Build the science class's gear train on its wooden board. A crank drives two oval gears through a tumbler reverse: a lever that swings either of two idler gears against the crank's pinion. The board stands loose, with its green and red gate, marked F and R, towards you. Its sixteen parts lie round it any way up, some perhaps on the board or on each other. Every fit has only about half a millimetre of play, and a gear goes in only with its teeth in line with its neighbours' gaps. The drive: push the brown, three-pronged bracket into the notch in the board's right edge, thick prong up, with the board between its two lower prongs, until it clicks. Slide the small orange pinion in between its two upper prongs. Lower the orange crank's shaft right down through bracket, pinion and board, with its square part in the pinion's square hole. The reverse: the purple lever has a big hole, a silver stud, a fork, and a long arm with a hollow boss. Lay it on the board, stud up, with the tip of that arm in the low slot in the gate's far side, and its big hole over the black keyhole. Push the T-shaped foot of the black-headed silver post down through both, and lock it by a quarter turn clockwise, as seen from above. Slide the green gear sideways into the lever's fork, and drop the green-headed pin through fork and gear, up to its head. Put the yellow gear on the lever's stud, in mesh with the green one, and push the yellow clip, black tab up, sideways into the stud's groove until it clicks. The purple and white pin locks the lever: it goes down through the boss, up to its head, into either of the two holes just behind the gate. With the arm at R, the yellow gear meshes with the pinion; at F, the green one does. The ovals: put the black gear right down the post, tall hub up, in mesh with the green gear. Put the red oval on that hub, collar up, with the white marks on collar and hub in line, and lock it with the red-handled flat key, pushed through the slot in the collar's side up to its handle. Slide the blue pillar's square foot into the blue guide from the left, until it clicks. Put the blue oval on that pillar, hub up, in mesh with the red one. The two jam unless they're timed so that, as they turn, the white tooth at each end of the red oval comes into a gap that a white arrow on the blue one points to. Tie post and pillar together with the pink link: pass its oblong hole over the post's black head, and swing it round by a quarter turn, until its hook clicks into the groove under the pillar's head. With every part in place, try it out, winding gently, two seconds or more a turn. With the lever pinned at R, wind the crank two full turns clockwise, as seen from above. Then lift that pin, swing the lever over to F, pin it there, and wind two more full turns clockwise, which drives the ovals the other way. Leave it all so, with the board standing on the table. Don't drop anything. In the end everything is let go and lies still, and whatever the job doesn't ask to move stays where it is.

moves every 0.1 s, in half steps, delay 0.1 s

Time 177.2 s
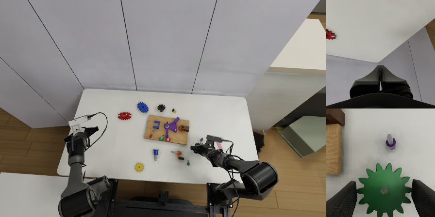C561 R555761332491586549598516488063 L394731347472573563408498461000

R462472544503494521490 L554506554504522501500
R457470551500496526490 L563510560504526501500
R463478538498498522490 L550508549504522501500
R463482536499492518490 L553508546504522501500
R463482540499486516490 L563510547504524501500
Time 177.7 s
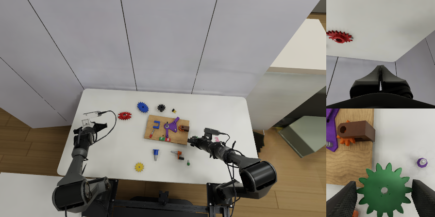C561 R547756340476584549595531492063 L405734356483572567403498477000

R457480547499482516490 L575512549504526501500
R465484539500484512490 L560508541504520499500
R470488531503482507490 L561510537504520499500
R475490528504478503490 L569512536504522499500
R475490530506472499490 L581514538504526499500
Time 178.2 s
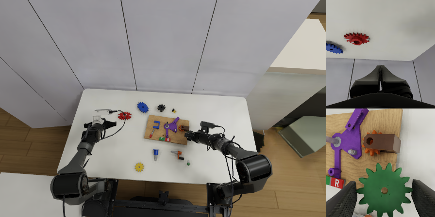C561 R540753347463582544592540503063 L418737364494572569400499493000

R479490525506478499490 L566510532504520499500
R480492523507476497490 L567510526504520499500
R480492523507474497490 L573514523504522499500
R479490527509470497490 L583516523504524499500
R482492521509476497490 L568512520504518499500
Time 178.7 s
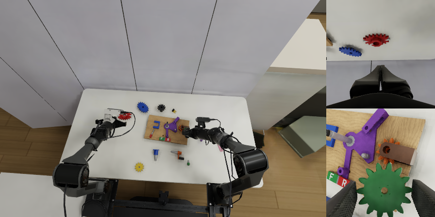C561 R535752352456581539590540520063 L433741368506571570400499510000

R482492521509476497490 L570512516504518499500
R482492523507476497490 L577514513504520499500
R479492527509472497490 L587518513504524499500
R482492521507478497490 L569512510504518499500
R482494521507476497490 L570512506504518499500
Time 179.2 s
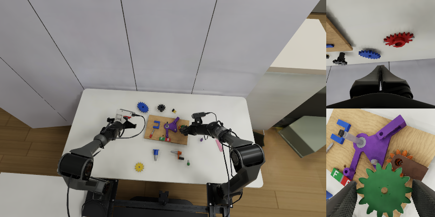C561 R531751356450580533585538537063 L448746370517571569403499525000

R482492523509474497490 L575514501505520497500
R479492525509472497490 L585518499505524497500
R482494519509478497490 L569514500505518497500
R478494525509470495490 L572514496504518499500
R473492530511462494490 L577516491505520497500
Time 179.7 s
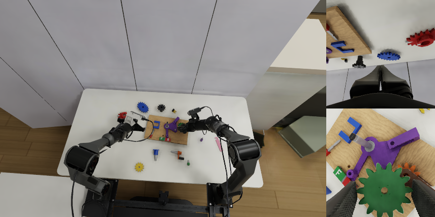C561 R528751359445579527577536552063 L462750369527569567408499539000

R468490535515454494490 L583520488504522499500
R466492535515452493490 L586522484503522496500
R469494529515458494490 L587522480503524496500
R474494524513464494490 L586522474505524497500
R474496520511468496490 L586520472505524497500
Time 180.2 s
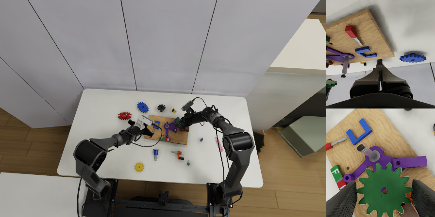C561 R523750366442580517560528575063 L478755365537569562415499553000

R477494516509476495490 L569514479502518498500
R473494518511470496490 L563520476502516498500
R468494523513464494490 L566526471502518498500
R470494519513470496490 L553522475502514498500
R468494519513466494490 L533524487502508498500
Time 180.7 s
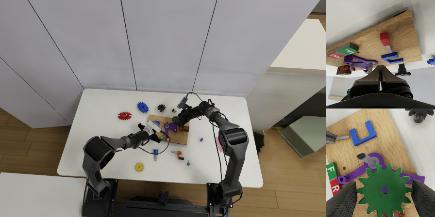C561 R520751370442581509544521587063 L492761359546568557423499564000

R465496524515462493490 L519526497
R463496528520454489490 L512528502
R460496530520452489490 L508526501
R460498530520452487490 L506524501
R459500527520454487490 L506524501503500496500
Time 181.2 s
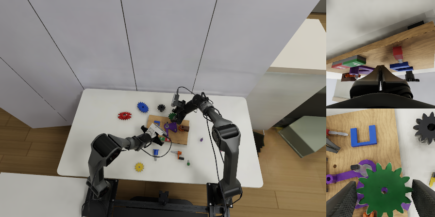C561 R514751376446584502519510598063 L495766358548568556425499566000

R463510524518460489490 L499528494498502500500
R468520521516464491490 L492532486493502505500
R478532512511478494490 L482542475488500510500
R483534505507488497490 L477552468483500513500
R485530504504494501490 L472562463481500517500
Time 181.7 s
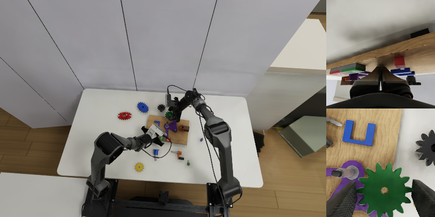C561 R511757380453588496495501600063 L495769358548567556425498566000

R485516504506496503490 L472560463481500517500
R485512506506498503490 L467568458479500519500
R486510508506500503490 L463572453476500520500
R485512506506502503490 L462576451474500520500
R485510506505502505490 L460580448474500522500
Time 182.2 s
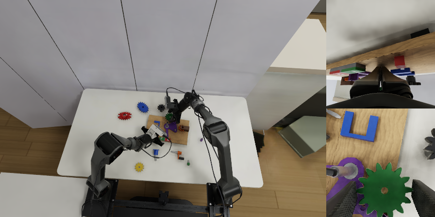C561 R511761380454589495493502600063 L495769358548567557425498566000

R485508506505502505490 L460582448474500522500
R485508506505500505490 L460580448474502522500
R485510506505500505490 L460580448474500522500
R485512506505502505490 L460580448474500522500
R485508506503502505490 L460580448474500522500
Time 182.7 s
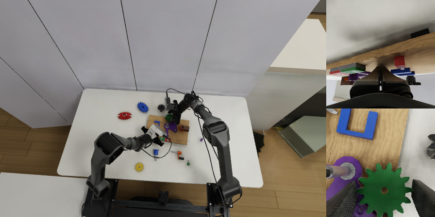C561 R511764380454589496492501600063 L495769358548567557425498566000

R485502506 L460580448474500522500
R487498506 L460580448474500522500
R486496508503502505490 L460580448474500522500
R486494508505502505490 L460580448474500522500
R486492508505502505490 L460580448474500522500
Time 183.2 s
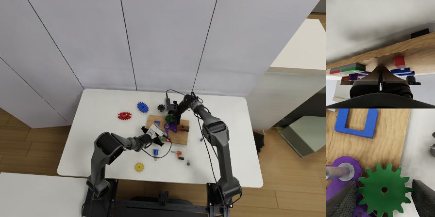C561 R510766380454589495492501600063 L495769358548567557425498566000

R487492506 L460580448474500522500
R491494503 L460580448474500522500
R494496501 L460580448474500522500
R496496499 L460580448474500522500
L460580448474500522500
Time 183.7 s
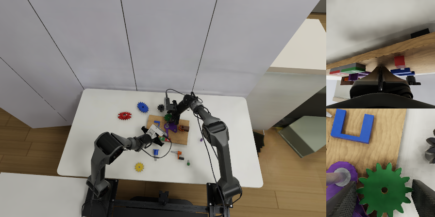C561 R509765381452588497493499600063 L495769358548567557425498566000

L460580448474500522500
L460580448474500522500
L460580448474500522500
R500502498 L460580448474500522500
R502508498 L460580448474500522500
R502508500502500502490 L460580448474500522500
R500506500 L460580448474500522500
R507504497 L460580448474500522500
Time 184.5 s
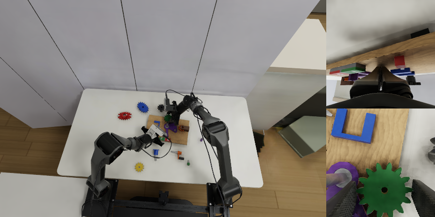C561 R509766380452588497493499600063 L495769358548567557425498566000

R511502494500502502490 L460580448474500522500
R513500496 L460580448474500522500
R512500500 L460580448474500522500
R512500502 L460580448472500522500
R512500502 L460580448472500522500
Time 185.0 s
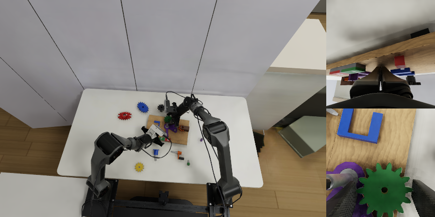C561 R509767378451587497492499600063 L495769358548567557425498566000

R514500502 L460580448474502522500
R514500502 L460580448474500522500
R512500502 L460580448474500522500
R512500502 L460580448474500522500
R514500500 L460580448474502522500
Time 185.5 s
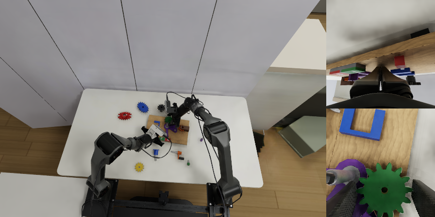C561 R510768377451587497492499600063 L495769358548567557425498566000

R512500502 L460580448474502522500
R511502504 L460580448474500522500
R510500504 L460580448474500522500
R510500504 L460580448474500522500
R510502504 L460580448474502522500
R510502504 L460580448474502522500
R508500503 L460580448474502522500
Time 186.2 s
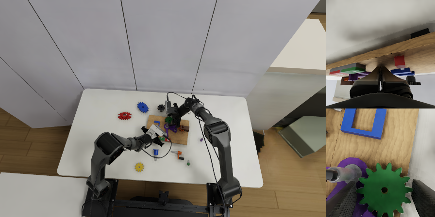C561 R510768377451587497493499600063 L495769358548567557425498566000

R506500503 L460580448474500522500
L460580448474500522500
L460580448474500522500
L460580448474500522500
R507500497 L460580448474500522500
R511500494 L460580448474502522500
R511500494 L460580448474500522500
R512500492 L460580448474500522500
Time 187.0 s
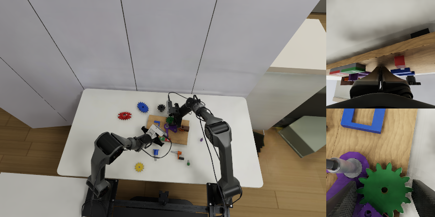C561 R512768377451587497493499600063 L495769358548567557425498566000

R510498492 L460580448474502522500
R507498493 L460580448474500522500
R507500493 L460580448474500522500
R509498493 L460580448474502522500
R507498493 L460580448474500522500
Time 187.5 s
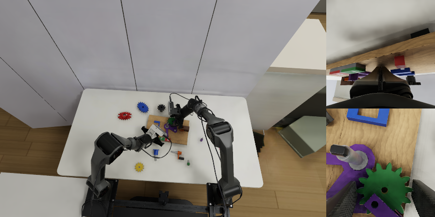C561 R515768375451587497493499600063 L495769358548567557425498566000

R509500493 L460580448474502522500
R510500492 L460580448474502522500
R507498493 L460580448474500522500
R507500493500502500490 L460580448474500522500
R510502492 L460580448474502522500
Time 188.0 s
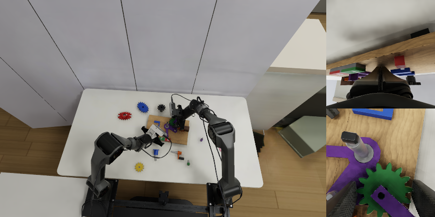C561 R517768374451587497493499600063 L495769358548567557425498566000

R507502493 L460580448474502522500
R503500496 L460580448474502522500
L460580448474500522500
L460580448474500522500
L460580448474500522500
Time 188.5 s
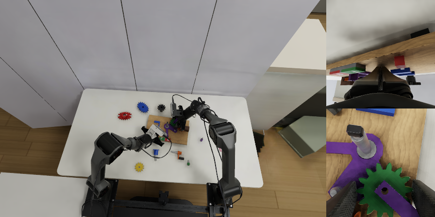C561 R518768373451587498494499600063 L495769358548567557425498566000

L460580448474500522500
L460580448474500522500
L460580448474500522500
L460580448474500522500
L460580448474500522500
L460580448472500522500
R500500500500500500514 L460580448472500522500
R500500500500500500512 L460580448474500522500
R500500500500500500509 L460580448474500522500
L460580448474502522500
L460580448474502522500
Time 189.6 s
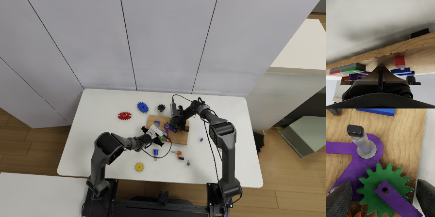C561 R518767373451587498494499600073 L495769358548567557425498566000

L460580448474502522500
L460580448474500522500
L460580448474500522500
L460580448474500522500
L460580448474500522500
L460580448474500522500
L460580448474500522500
L460580448474500522500
L460580448474500522500
R504490501 L470554462479500515500
R506480501 L480530474486500510500
R508476501 L490508488493500505500
R511476498 L498488498500500502500
R515464486492504497500 L497482495
R520452477489508496500 L495478495
R521460463483518493460 L475462490495496503500
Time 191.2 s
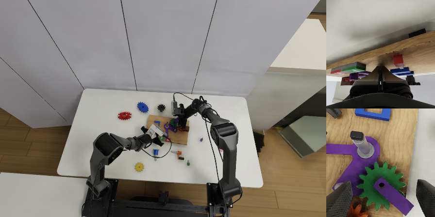C561 R519762373451587500496498600073 L495768357547568556425498566000

R520478455477526490460 L454450482493494505500
R515494458477524490472 L450458481493494507500
R515500460479522490491 L439468477490490508500
R511500459481518491500 L429472474490490508500
R509498459481518491500 L418472470490486508500
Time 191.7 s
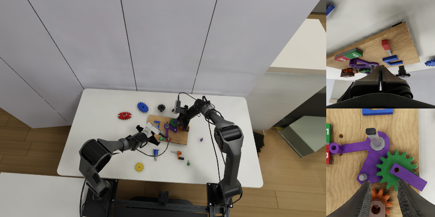C561 R523757367455589498514509599031 L487759355543571555423497563000

R506498466485514493500 L433480474491488507500
R506500465483516491500 L433480474491488505500
R506500463483518491500 L429476474491486503500
R507500457481520491500 L420472470491482503500
R506500465485516491500 L435480475493486503500
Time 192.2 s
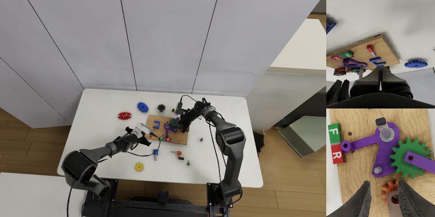C561 R524756362458591496528518594031 L472752350535575556417497556000

R506500465485516491500 L435480475493484503500
R506500463486516489500 L430476472496482501500
R509500459484520489500 L422472470496480501500
R508502467487516492500 L436480473496484501500
R508502467487516492500 L436480473498482500500
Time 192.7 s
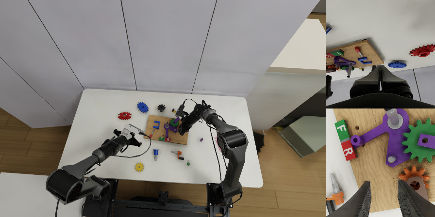C561 R526755355462592493543524587031 L458746346528576558411498546000

R508502465486518489500 L432478472498478500500
R509500461486520487500 L422474470500474498500
R507500469488516490500 L437480475498480500500
R510502467488516490500 L438480473500478500500
R510502463488518490500 L434476472500476498500
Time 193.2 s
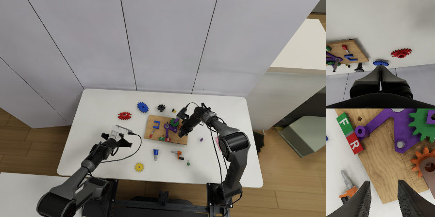C561 R527755350466594491556528578031 L445740342519575563405498532000

R511504457486520487500 L424472471503470496500
R508504467488516488500 L439480475500478498500
R510504465488518488500 L442480474500476500500
R511502457486522485500 L436478471500472500500
R511502457486522485500 L438476473500470498500
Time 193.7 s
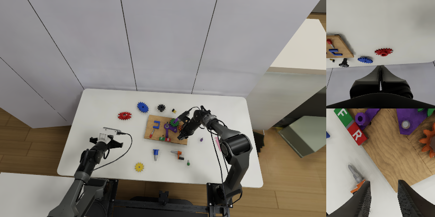C561 R529754343470595488568530567031 L431734337508574567401498515000

R515504450485528483500 L443478476500472498500
R518506442483532481500 L448478481498474498500
R519508436483538479500 L468484488500484498500
R519508434484540477500 L487490494500492500500
R521508437486540475500 L498492498
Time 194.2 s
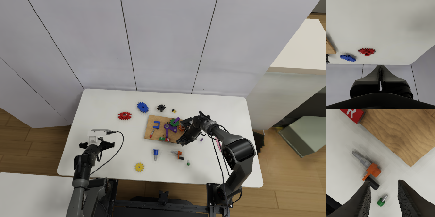C561 R531755333478596484585527546031 L420731333496574567400498497000

R521510437486538473500 L500494500
R523512437489538472500 L500494500
R523512437489538472500 L502494500
R518510456493526481500 L500494500
R514512464495522481500
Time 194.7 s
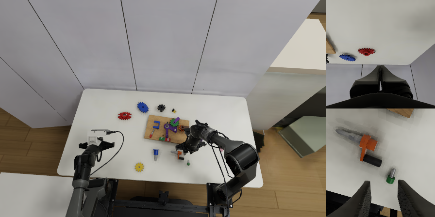C561 R534756320490597480597514518031 L420731333496574567400498496000

R514512466495516483500
R514514466497516481500
R513512470497514483500
R510510479498510487500
R508512489499506492500
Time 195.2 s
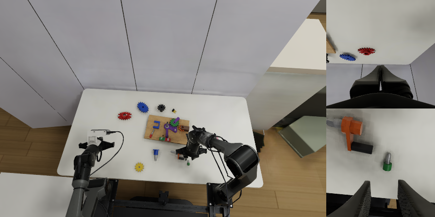C561 R536758313497597477600504506031 L420730333496574567400498496000

R505516493501502494500
R505518493
R505520493501500494500
R505524493499502494500
R507520495499500494500
